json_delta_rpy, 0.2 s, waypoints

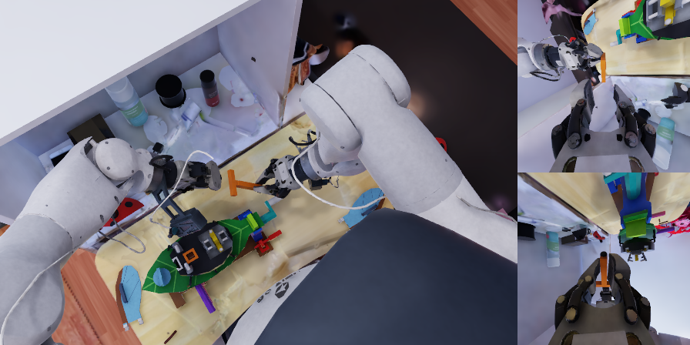R 350 -114 185, 28 67 -69, -90 44 5, 12. L 396 -22 283, -29 -61 -74, 28 68 -68, 34. Camera 131 39 1150, 25 -17 -95, -57 -82 0

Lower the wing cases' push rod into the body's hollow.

{"right": {"position": {"x": 3.8, "y": 4.9, "z": 4.6}, "rotation": {"roll": -0.1, "pitch": -1.4, "yaw": 1.9}, "grip": 0.00}, "left": {"rotation": {"roll": 0.0, "pitch": -0.1, "yaw": 0.0}, "grip": 0.28}}
